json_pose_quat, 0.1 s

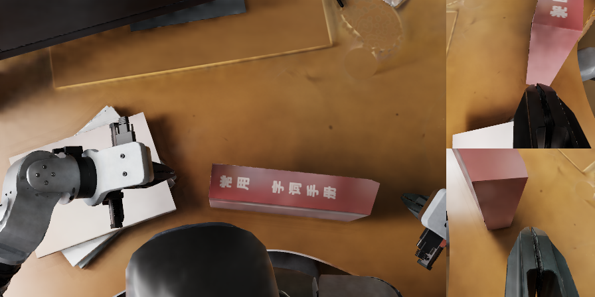R 103 -257 134, 58 49 -65, 73 -67 15, 0. L 187 39 138, -2 -80 -60, -100 2 1, 0. Camera 77 -14 965, 16 -3 -99, -17 -99 0
{"right": {"position": [0.103, -0.257, 0.134], "rotation": [0.103, -0.819, -0.394, -0.404], "gripper": 0.000}, "left": {"position": [0.187, 0.039, 0.138], "rotation": [0.323, 0.629, -0.636, 0.311], "gripper": 0.000}}

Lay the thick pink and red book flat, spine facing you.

{"right": {"position": [0.105, -0.239, 0.124], "rotation": [0.109, -0.814, -0.406, -0.402]}, "left": {"position": [0.180, 0.018, 0.122], "rotation": [0.329, 0.615, -0.654, 0.294]}}
